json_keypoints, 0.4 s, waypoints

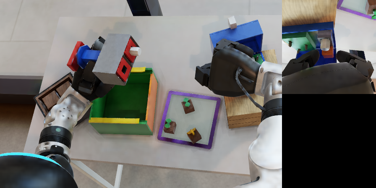R 398 -152 113, 64 12 -76, -18 98 0, 34, tips -21 65 130, -22 105 124, -51 43 53. L 359 81 218, -8 -39 92, 98 -22 -1, 19, tips 19 69 125, 15 90 124, 47 33 51. Camera 1 -199 854, 40 25 -88, 12 -97 -23
{"right": {"points": [321.6, -166.2, 204.3, 402.9, -178.2, 112.8, 393.1, -125.4, 112.9], "thumb": [-20.9, 65.4, 129.9], "index": [-21.9, 104.8, 123.7], "middle": [-50.7, 42.6, 53.3]}, "left": {"points": [368.0, 127.1, 107.8, 377.9, 76.4, 217.9, 339.5, 85.0, 218.3], "thumb": [19.3, 69.2, 124.6], "index": [14.9, 90.4, 123.6], "middle": [47.1, 33.2, 50.7]}}

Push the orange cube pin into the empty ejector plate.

{"right": {"points": [321.4, -166.0, 203.6, 399.4, -161.5, 112.0, 395.7, -141.9, 112.0], "thumb": [-20.3, 70.8, 128.8], "index": [-20.9, 101.9, 122.9]}, "left": {"points": [367.8, 127.1, 108.1, 368.2, 78.5, 218.3, 348.7, 82.9, 218.5], "thumb": [19.3, 69.3, 124.5], "index": [14.9, 90.5, 123.7]}}
